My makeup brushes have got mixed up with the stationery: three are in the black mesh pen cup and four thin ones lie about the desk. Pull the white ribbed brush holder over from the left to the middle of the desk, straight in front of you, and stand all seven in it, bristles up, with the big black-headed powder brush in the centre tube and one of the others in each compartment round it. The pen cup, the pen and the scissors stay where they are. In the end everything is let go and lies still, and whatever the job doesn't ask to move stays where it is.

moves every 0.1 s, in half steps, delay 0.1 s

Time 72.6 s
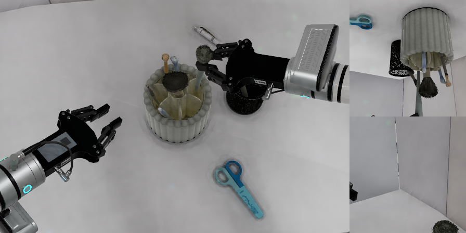C571 R509698342412535533536503593019e607661268 L476693316569537563433500574018e401648215

R497558494
R493546495
R494542497
R494536497
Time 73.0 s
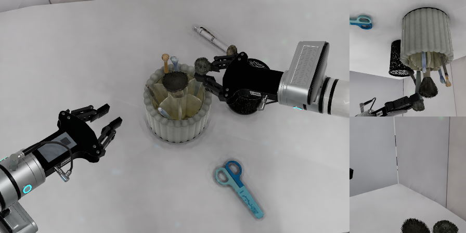C571 R509710342412535534537503593019e601666266 L476693316569537563433500574018e401648215

R492526497
R494522497
R496518498
R496514500
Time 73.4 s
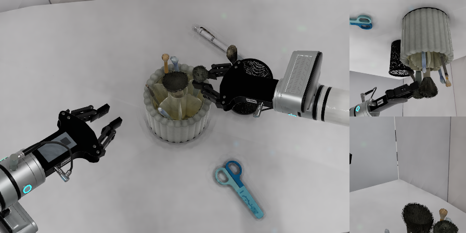C571 R509717341412535533537504593019e597669266 L476693316569537563433500574018e401648215

R496510500
R496508500
R498508500
R498510500
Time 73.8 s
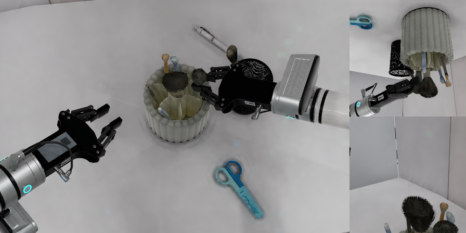C571 R508719341412535533537504593019e595669267 L476693316569537563433500574018e401648215

R498510500
R496504500
hold
hold
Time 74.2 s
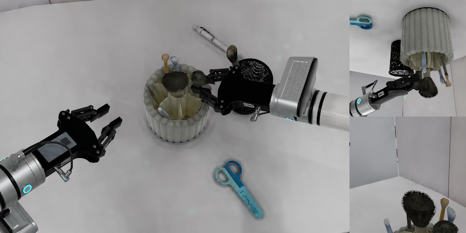C571 R508721341412535533537504593019e594670267 L476693316569537563433500574018e401648215

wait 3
R500500500500500500514
R500500500500500500509
R500500500500500500507
hold
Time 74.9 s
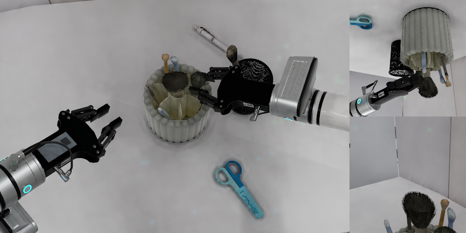C571 R508721341412534533537504593027e594670267 L476693316569537563433500574018e401648215

hold
hold
R525486491
R551474480500502498500
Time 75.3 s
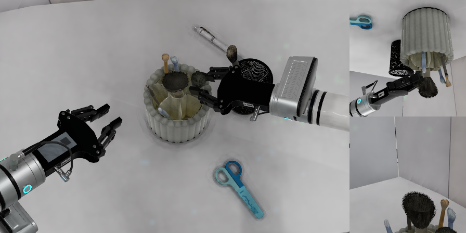C571 R508720341412534533537504593027e595669266 L476693316569537563433500574018e401648215

R552484484
R558500487497510494500
R566500486495516491500
R576506487497518488500
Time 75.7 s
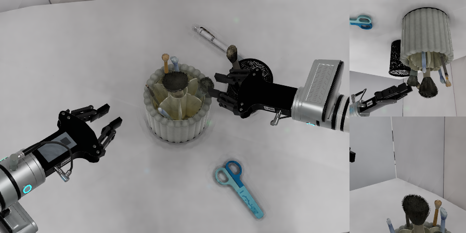C571 R518715338414536537541505591027e604668259 L476693316569537563433500574018e401648215

R580512489497522488500
R580516489493524487500
R570518490493522487500
R561514493497520488500e527484457
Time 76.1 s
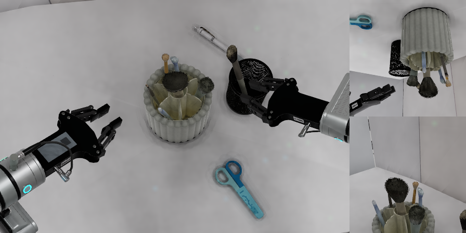C571 R534717336425544549556504583027e614664247 L476693316569537563433500574018e401648215

R553512492497518490500e521486462
R545510493497514490500
R537508494499510492500
R531508496499508494500
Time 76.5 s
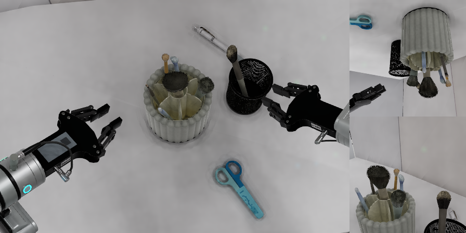C571 R543718335433550556564501576027e619661241 L476693316569537563433500574018e401648215

R523508497498508496500
R512504497
R512504497498504498500
R514504498
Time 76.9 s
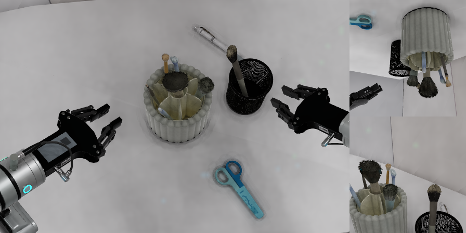C571 R546719334436551558567501574027e620659240 L476693316569537563433500574018e401648215

R515502496498504496500
R515502496498506498500
R514504498500504496500e503496490
R512504497
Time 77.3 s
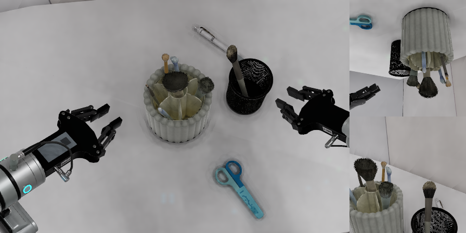C571 R548720334439553559570501572027e622658239 L476693316569537563433500574018e401648215

R504500500
hold
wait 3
R486500513491500493500
R482496518489500493500
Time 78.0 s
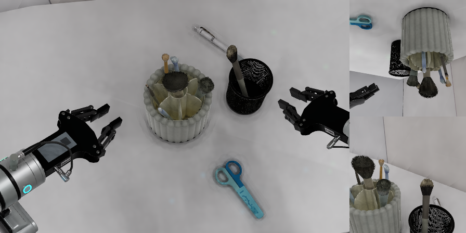C571 R549721334440555558571503570027e622657240 L476693316569537563433500574018e401648215

R469478539494492485500
R479488526493496489500
R468484532494492485500e477502560
R459492538478498485500
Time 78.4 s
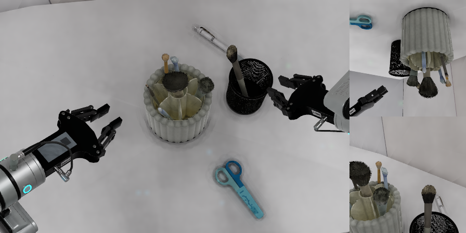C571 R544719339444563553570504571027e623650256 L476693316569537563433500574018e401648215

R450482545482496486500
R451496541486496486500
R453508541485498490500
R459506527489496493500
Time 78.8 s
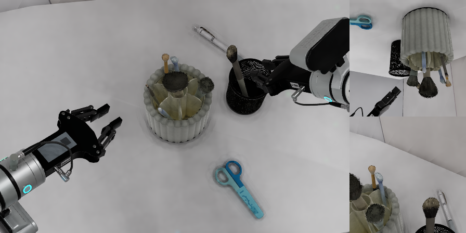C571 R535719349451576542571507570027e614649273 L476693316569537563433500574018e401648215

R468514516
R479526512
R481528510
R485514508
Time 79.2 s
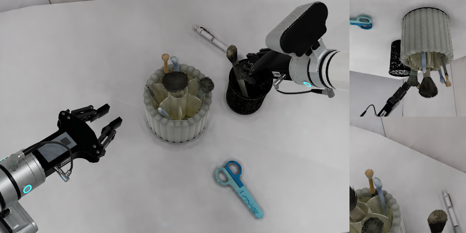C571 R531722352452578540570507571027e608650279 L476693316569537563433500574018e401648215

R487510505e486516500
R489512505e486516498
R490514503
R492512503
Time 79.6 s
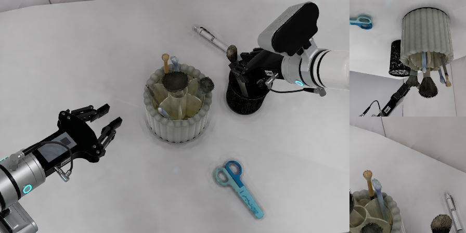C571 R528725353451578540570508571027e604652280 L476693316569537563433500574018e401648215

R491508505
R493508505
R491508505
R492506503
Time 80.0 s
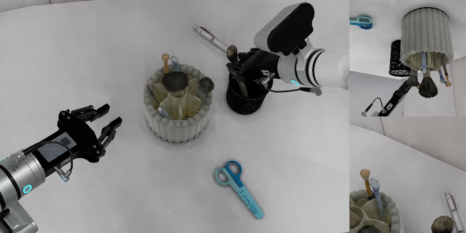C571 R527727354452578540570507571027e603653280 L476693316569537563433500574018e401648215

R494502499
hold
hold
hold
R500500500500500502473
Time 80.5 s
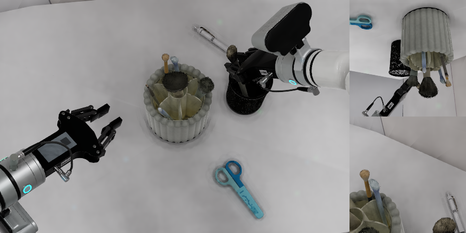C571 R527727354451578540570507571027e602653280 L476693316569537563433500574018e401648215

R500500500500500502473
R502502500500502500485
R502502500500502500486
R500500498500498500486
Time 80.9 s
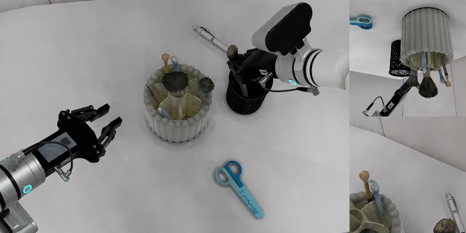C571 R527727355451578540570508571015e602653280 L476693316569537563433500574018e401648215

R500500498500498500486
R497480506
R493460511
R481422526
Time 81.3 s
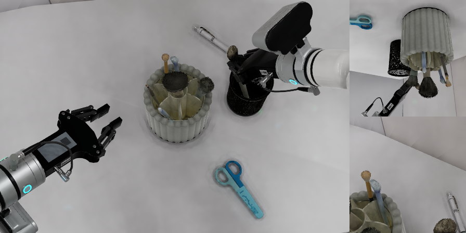C571 R526724355451578539570508571015e602651282 L476693316569537563433500574018e401648215

R474400535
R470386533508496503490
R471386523509496505490e496466520
R487418486511494509490e526496485
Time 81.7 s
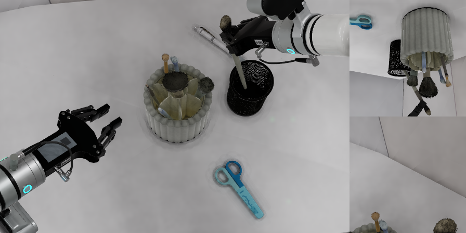C571 R521706360450576540569508572015e602645286 L476693316569537563433500574018e401648215

R497448453515490512490
R513472437515492512490
R512478465511496507490
R510480463511496509490
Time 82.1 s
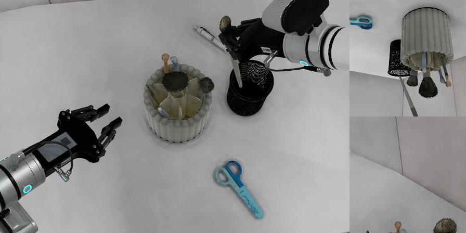C571 R520695351441568544564506576015e610646279 L476693316569537563433500574018e401648215

R504468448517494512490
R507472436516492514490
R508482463511496509490
R496484463513494512490e513530445
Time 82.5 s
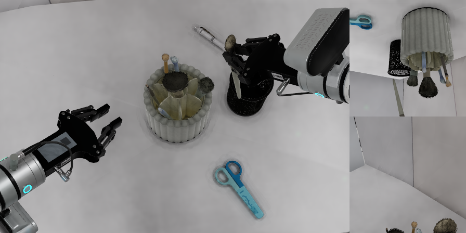C571 R521690341434558547560503580015e617650268 L476693316569537563433500574018e401648215

R478472449520490516490e508542428
R478480451514492516490
R469490472513494514490
R460494483513494514490
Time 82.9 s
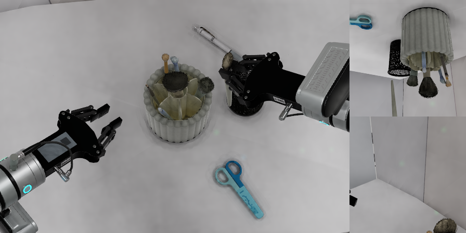C571 R517686333426546549555498584015e619656257 L476693316569537563433500574018e401648215

R459496487513494512490
R469496492509494509490
R475496493507496507490
R482496496505498507490e489516493
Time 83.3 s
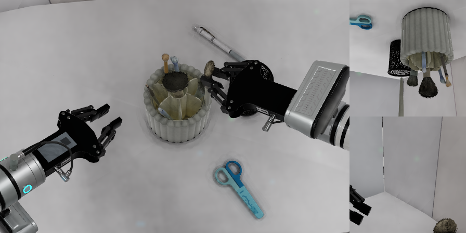C571 R510685330421537549551495586015e617660254 L476693316569537563433500574018e401648215

R484498496505498505490
R486500498
R486500500502498502490
R486500500504498502490
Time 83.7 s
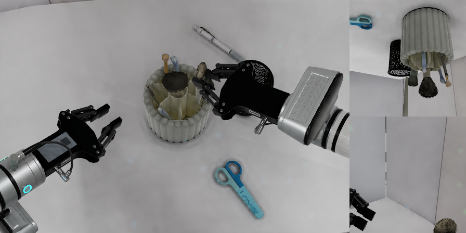C571 R507686330420534549550494586015e615663253 L476693316569537563433500574018e401648215

R486498500
R486498500504498504490
R490500501
R496498502
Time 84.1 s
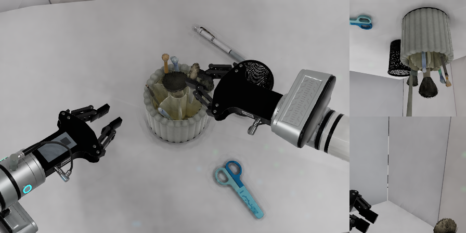C571 R505686329419531549550493587015e614663254 L476693316569537563433500574018e401648215

hold
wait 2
R500528500
R502558500504500502490
R504554500
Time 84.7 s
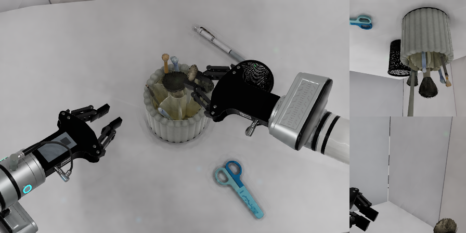C571 R504692329418530548548491587015e613664253 L476693316569537563433500574018e401648215

R507550507496504504490
R500560504e448560450
R496556498493500505490
R492544497495500505490
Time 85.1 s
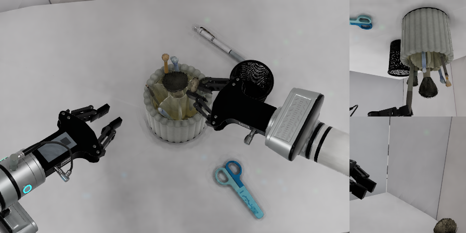C571 R505702330418530549549491587015e609668249 L476693316569537563433500574018e401648215

R496540502
R496536500
R498528502
R498524502
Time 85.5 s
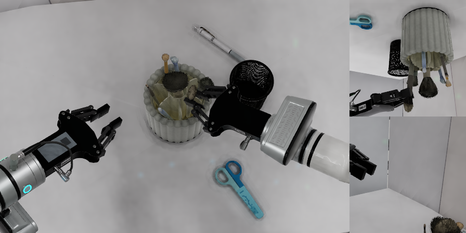C571 R505711331418529549549492587015e601674245 L476693316569537563433500574018e401648215

R498520502
R498514500
R498512500
R500510502
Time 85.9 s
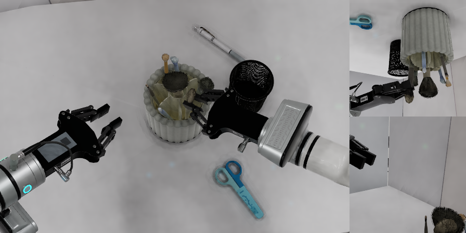C571 R504715331418529549549493587015e597676245 L476693316569537563433500574018e401648215

R500510502
R500510502
R498508500
hold
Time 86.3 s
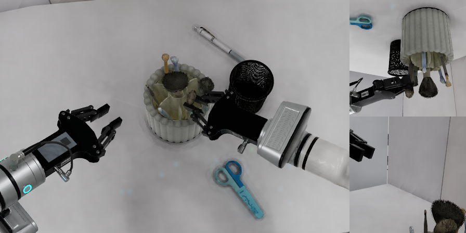C571 R505717331418529549549493587015e596677244 L476693316569537563433500574018e401648215

hold
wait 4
R500500500500500500514
R500500500500500500508
R500500500500500500505
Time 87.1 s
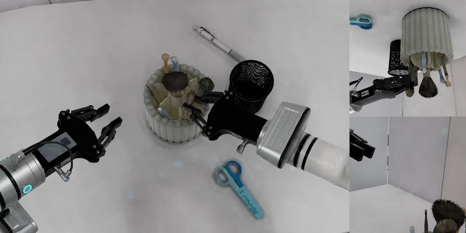C571 R504717331418529549549493587019e595677244 L476693316569537563433500574018e401648215

hold
hold
hold
R524488487
R547476473
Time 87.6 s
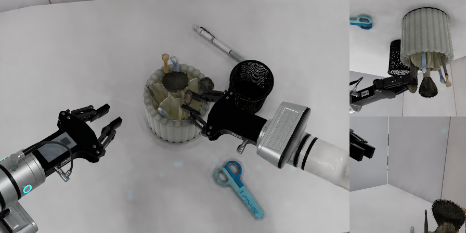C571 R505715330418528549549493587023e597676243 L476693316569537563433500574018e401648215

R545486473
R545486473
R546478469
R548480471
